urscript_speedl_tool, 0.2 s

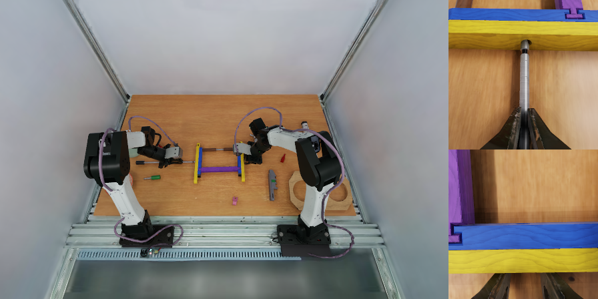R 104 842 435, -38 93 0, 1 1 100, 25. L -208 839 427, 71 70 2, 2 1 -100, 7. Camera 858, 0 86 51, 100 0 0

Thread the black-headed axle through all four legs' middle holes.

speedl(in_tool([0.000, 0.000, 0.000, 0.00, 0.00, 0.00]), a=5) # right
rq_move(188) # right
speedl(in_tool([0.009, 0.001, 0.010, 0.00, 0.00, 0.00]), a=5) # left
rq_move(255) # left
